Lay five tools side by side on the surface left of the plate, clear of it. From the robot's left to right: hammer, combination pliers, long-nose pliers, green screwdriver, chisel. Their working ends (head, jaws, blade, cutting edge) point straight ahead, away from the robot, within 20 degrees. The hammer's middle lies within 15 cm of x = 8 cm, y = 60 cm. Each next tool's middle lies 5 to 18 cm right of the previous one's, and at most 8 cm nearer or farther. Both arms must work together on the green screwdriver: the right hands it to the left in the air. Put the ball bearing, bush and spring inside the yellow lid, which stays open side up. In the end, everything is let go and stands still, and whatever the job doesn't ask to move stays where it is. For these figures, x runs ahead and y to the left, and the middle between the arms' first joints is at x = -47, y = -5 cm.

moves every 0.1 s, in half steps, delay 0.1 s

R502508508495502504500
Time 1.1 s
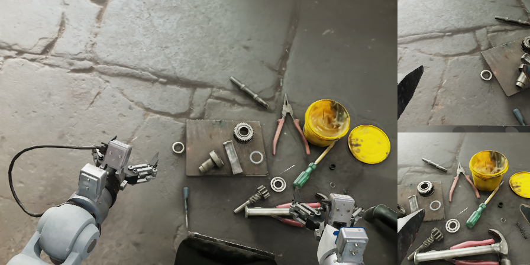C568 R567747316503558581600503493102e571691166 L468748340529557576593501463102e405692202

R506516515490506507500
R513530534482510511489
R519542547477514513489e502540582
R522544556477516513485e538530599
R518548557478514510491
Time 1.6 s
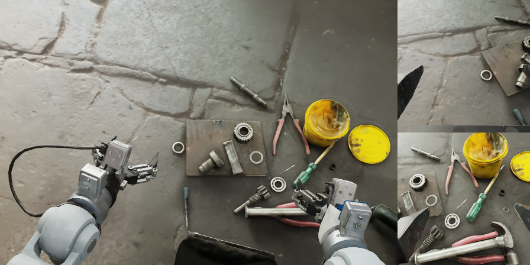C568 R569754322504570571598511484091e571697178 L468748340529557576593501463102e405692202

R519552553475512509488
R518554551474514509491e584488616
R522550548475514507487
R519548545475514507491
R516544535475516507488e526488601
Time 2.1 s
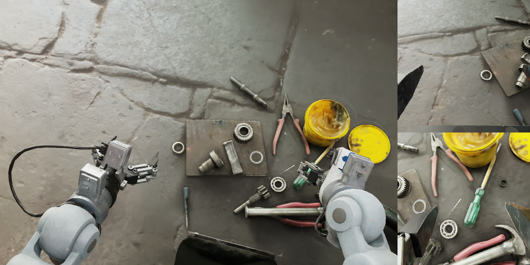C568 R573767334504584553593516468074e586697204 L468748340529557576593501463102e405692202

R515538533475518507492
R516532527474518505488
R510530522474518505491e497488586
R509526518476520504488
R509522516476520504492
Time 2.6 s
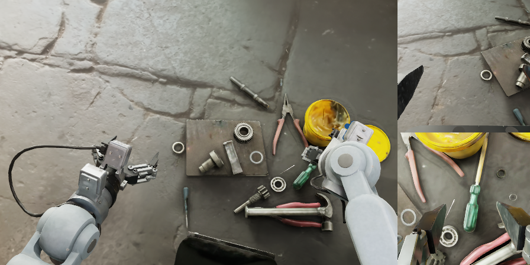C568 R576776339505595532586512450057e588694226 L468748340529557576593501463102e405692202

R503514510484512502495e502484553
R508510508487510499491e510478549
R509516504484512500492
R506514507484512500494
R504512505486512502493e499478550
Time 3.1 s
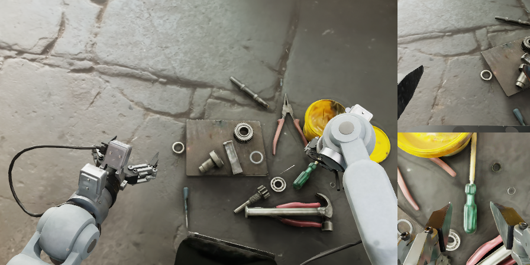C568 R576780341506598516579505438044e586691240 L468748340529557576593501463102e405692202

R503514503488512501494e507472548
R514514504487510497500
R507510502491506498500
R501504502
Re512488507
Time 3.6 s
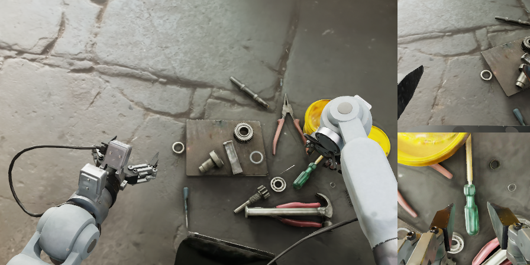C568 R577783342506600507573500432038e585688249 L468748340529557576593501463102e405692202

Re514488504
R506500500
hold
hold
hold
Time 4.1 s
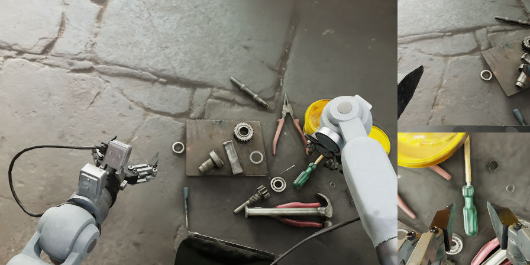C568 R577783342507600507573500432038e586687250 L468748340529557576593501463102e405692202

hold
hold
hold
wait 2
R501518502 L523512492498510501493
R503538503 L545522483496520501493
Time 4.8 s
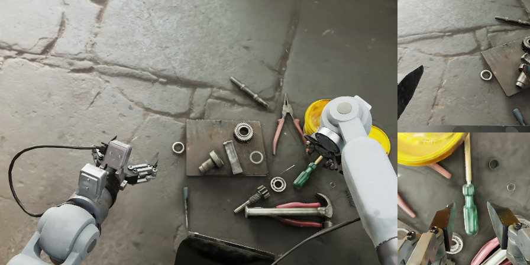C568 R577783342506600507573500432038e586686250 L469748340530558576592501462101e404692203

R502544499 L559530481496526501489
R502540499e502484522 L563532480496526501492
R502532499e506482523 L557532482496524501490
R512528499 L552528486498522501493e480502541
R508526498 L541522491500518500492e479500537
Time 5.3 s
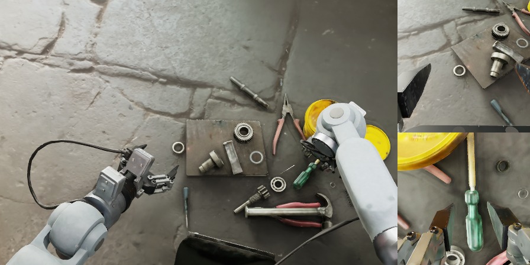C568 R577793343506600507573500432038e585684254 L483755335545560566583500444087e400692210

R500524500 L535518490499516498495
R499520502e499488519 L529516492499516498493
R500518500e501486518 L525516493499516498495
R508514500 L521514494499516498493
R504512499 L521514494502514499495
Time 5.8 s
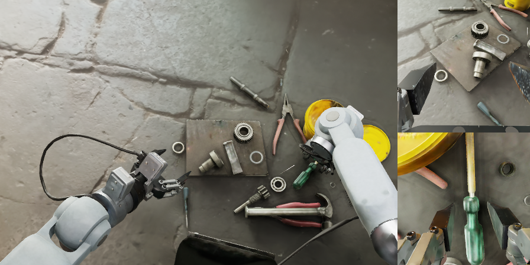C568 R578798343506600507573500432038e585683257 L491758333555559559573499432077e397692218

R498508501500500500462 L518512497502514499493
R496502501500500500462 L519512495501516498495
R498500501500500500473e507486510 L515510500501514498493
R498500501500500500484e510484512 L514512498501514498495
R502500499499498498484 L514510498503514497493
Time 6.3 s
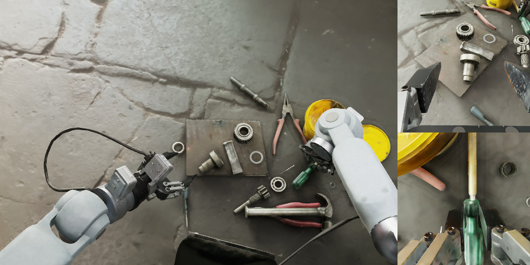C568 R578799343506600507573501431017e585682258 L496761332564557552564498423067e395692223

R502500499499500498484 L510510499504514499495
R503478489 L510510499502514499493
R509456479 L510508499503514497495
R511436480500502500490 L511508501503514497493
R502430483501504502490e557474472 L508512500503514497495
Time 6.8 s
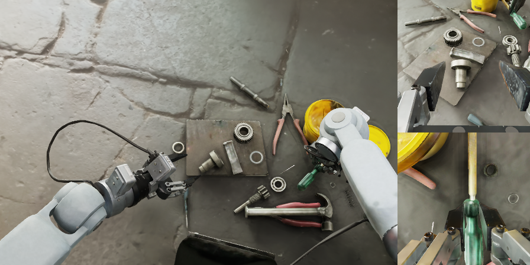C568 R581793340508600506572498431017e590680255 L499762331572554545554499416058e393692229

R488428493503504503490e549474482 L509508502505514496493
R489426497502504499490 L509512502503514497495
R463432510501506502490 L507510502501510498500
R450438520501506502490 L503506503
R446444521502506501490 L502504501
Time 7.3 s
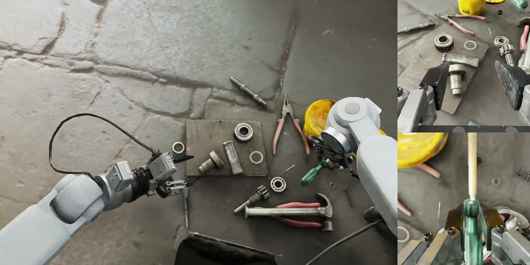C568 R578777339507600505568499426017e598676252 L502764331578550539545500411050e394692234

R436458522502506501490
R429472520501506502490e479490535
R422478519499504502490e476488540
R429486513499504498490
R426494510500506500490
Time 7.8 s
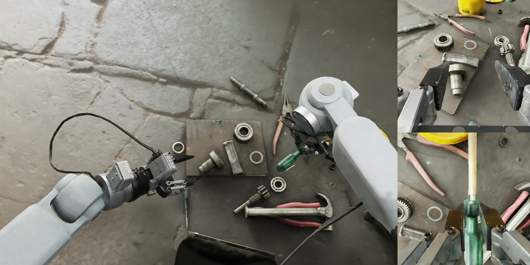C568 R564768344507600506564500423017e594675258 L502764331578550538545500411050e394692234

R424498504498506501490
R425502500498506501490
R425506498500506500490e471492531
R428508495498506501490e474488532
R431510492499506498490
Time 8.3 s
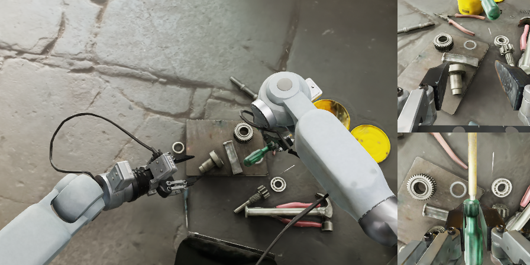C568 R544768346507600505558501419017e584677264 L502764331578550538544500410050e394692234

R431510490499508498490
R446512484498506499490
R456512483498506499490e485488521
R464512483498508499490e491482521
R472506489
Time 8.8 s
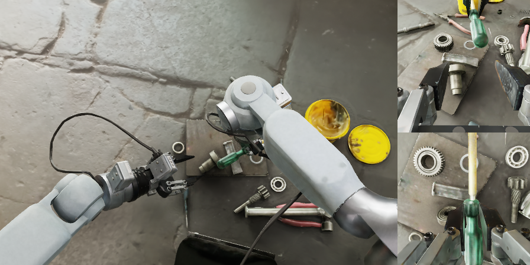C568 R530770344507600505552500415017e577677269 L502764331578550538544500410050e394692234

R476506490500506500490
R480508489500508500490
R478508487498506501490e497482518
R485506490e502474522
R497502497501502496490
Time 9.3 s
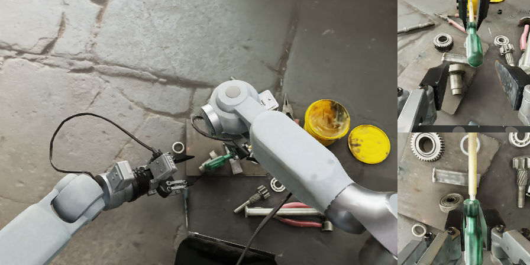C568 R523771342507600504547500412017e575675271 L502764331578550538544500410050e394692234

R494504493
R487506489499502498490
R487506489498504499490e497486513
R488506487e500482515
hold
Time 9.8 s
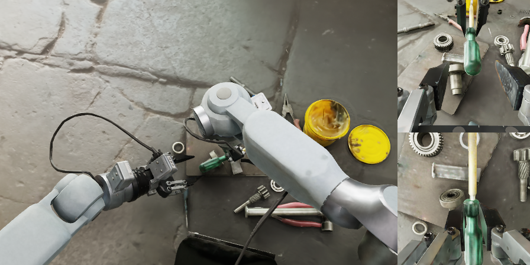C568 R520771340508600504545500411017e574673274 L502764331578550538544500410050e394692234

R503502497
R503504497
R503502497
hold
hold
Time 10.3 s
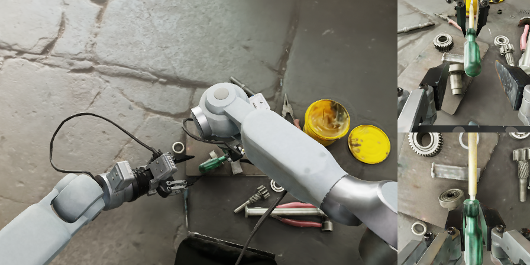C568 R520772340508600504545499411017e574672275 L502764331578550538544500410050e394693234

hold
hold
L514510506502498499500
L530520512501496498500
L537524515499494498500
L530522517
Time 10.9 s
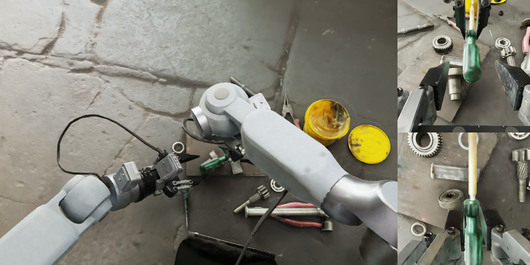C568 R521772340509600503545499411017e574672275 L506766333577549540546500411050e397695235

L523516514499496498500
L516514514
L515514510
L513510511
L510506507
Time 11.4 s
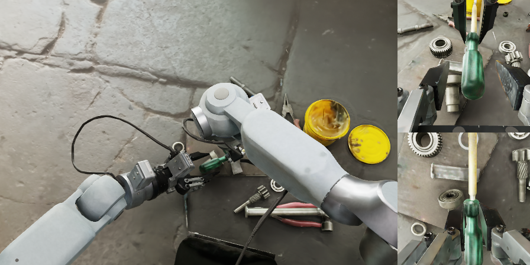C568 R521772340509600503545499411017e574672275 L512770336577549541548499412050e404698237

L508506508
L508508508
L510508507
L508506506
L504502505502500499460
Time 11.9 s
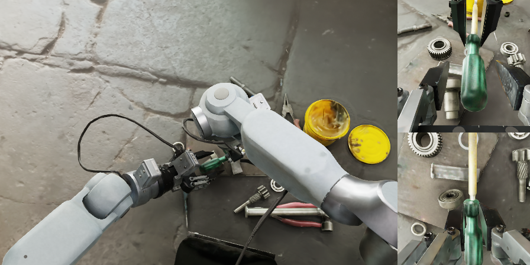C568 R521772340509600503545499411017e574672275 L514772337577549541548499412050e406699239

L499500504502500499460
L499502502501500502461
L497500503501498502478
L497500503500498500478
L497500503500498500478
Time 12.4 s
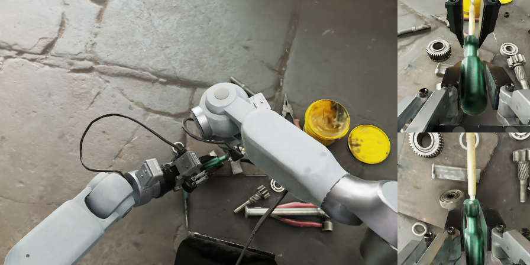C568 R521772341509600504545500411017e574672275 L515772337577548541547499412023e407700239

L497502503
L497500503
L497500503
L497500503
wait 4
R500502500500500500520
R500502500500500500520
R500500500500500500517
R501500502502500501505 L503500495
L507500494
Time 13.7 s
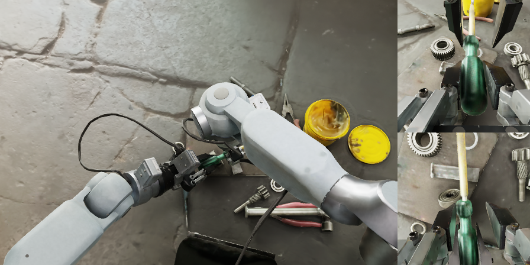C568 R520771340509600503545499411035e574672275 L514772338576549542549500413023e407700239

L505500495
L505500495
R504474505 L503498497
R508450508
R530450525502494501500
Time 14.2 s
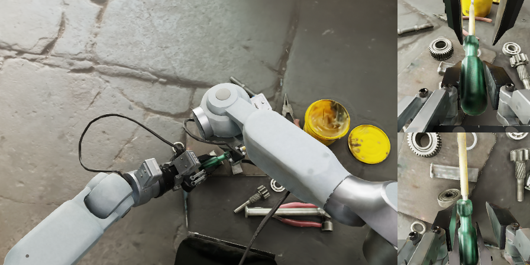C568 R521769340508600503545499411035e576671274 L514772338577549542548500412023e406699239

R546464537504486501500
R556488538506484500500 L471500500499494502490
R554502537506482500500 L440502500497488505490
R548510530504486501500 L430504503495486505490
R547514528504488499496 L432502502495482504490
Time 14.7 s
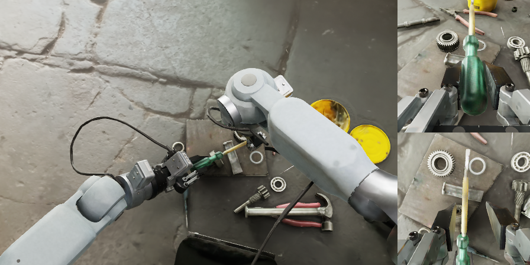C568 R531764348506599508556503417035e582667274 L507773337574551545552499415023e403698236

R542516526504488499500 L428502503497478503490
R544518525504488499500 L423506501495478505490
R544520525504488499500 L423510501495478505490
R544522525504488499500 L424508502499478504490
R542522524504488499500 L423512501497478505490
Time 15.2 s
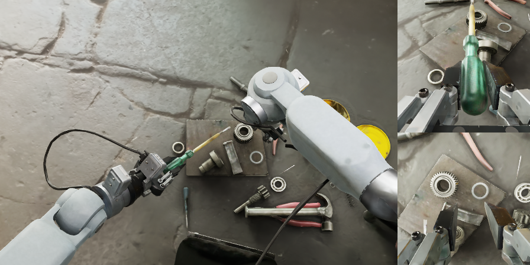C568 R540768354505599512565506424032e585666274 L492774338564555554565498424023e398695228

R541522520504488499500 L423514501497476503490
R536520519504488499500 L424514502501476502490
R534520518504488499500 L427518499501476502490
R531518516506488498495 L427526499499476502490
R531518514505488496495 L425530500500476500490
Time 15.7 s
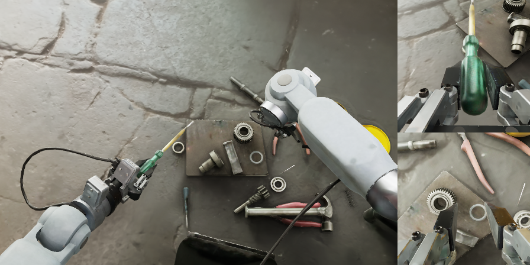C568 R548774359503599517574510433031e586665273 L472778338549557566580500440023e397693218

R527518513503488497500 L425534500500476500490
R524516512504486499500 L427544498502474501490
R522514513506484498500 L434546500504472501490
R521512509503488497500 L451542495500480500490
R519512507503488497500 L462540496502478499490
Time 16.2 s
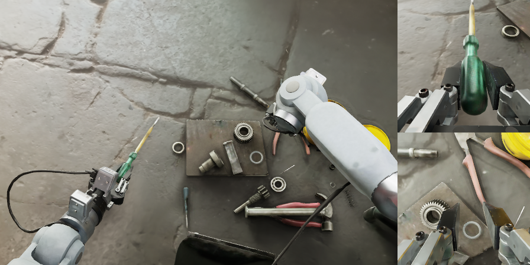C568 R552778363502598522581511443027e587665273 L457785339535555576590501457023e401694212

R515510510506486498500 L465536501506474498490
R512508507504488499500 L479534498503480497490
R516510506503490497495 L480528501504484499490
R512508507503488497495 L483522507506486500490
R512508505504488499500 L490524501504490499490
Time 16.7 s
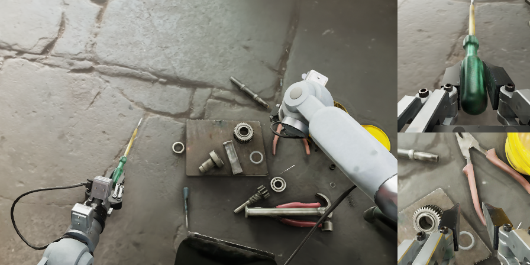C568 R555781365500597525588512453025e587665273 L451793339522551583597500474023e410697210

R509504504502492499500 L490516501500494500490e497504513
R513506503501496498500 L492514502e488500516
R508506506501494498500 L497512503
R505508505502494499500 L498516501
R505506503502494499500 L494518502
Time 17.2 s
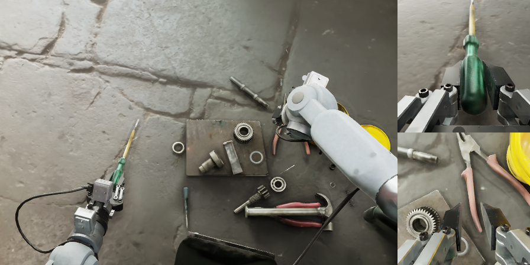C568 R557782366500596527590512459023e588664273 L450797339519550584597500478023e411698212

R507506502501494498500 L498514501
R506504500 L498508501
R504502501 Le492500508
Le492500508
hold
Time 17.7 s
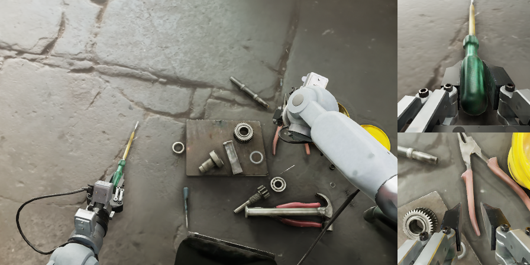C568 R557784366499596528592512462023e587664273 L449799338519550584597500478023e411699213

hold
L497500503
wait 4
R502518508 L500500500500500500520
R502536516 L500500500500500500520
R505544511 L500500500500500500518
